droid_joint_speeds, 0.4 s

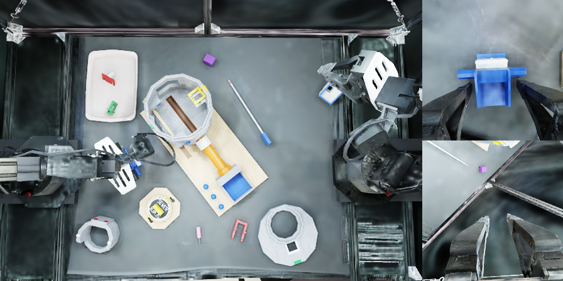R joints -37 -38 23 3 60 -103, 179 -220 350, 39 57 -72, 26 68 68, 24. L joints 3 -8 54 3 38 -30, 17 239 26, 3 -7 -100, -86 -50 1, 61. Camera 7 6 846, 10 -2 -99, 0 -100 2

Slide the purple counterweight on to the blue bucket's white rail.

[0.00, 0.00, 0.00, 0.00, 0.00, 0.00, 0.59, 0.00, 0.00, 0.00, 0.00, 0.00, -0.01, 0.69]
